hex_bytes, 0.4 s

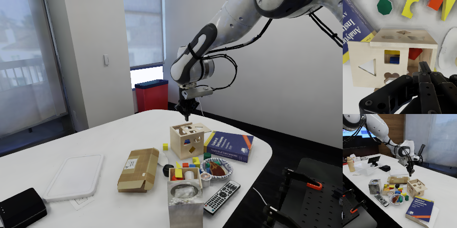R 65 388 911, -1 100 8, -91 3 -42, 0. Camera 616, -1 37 93, 100 3 0

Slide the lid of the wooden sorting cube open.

7458209577F77EF810FFE
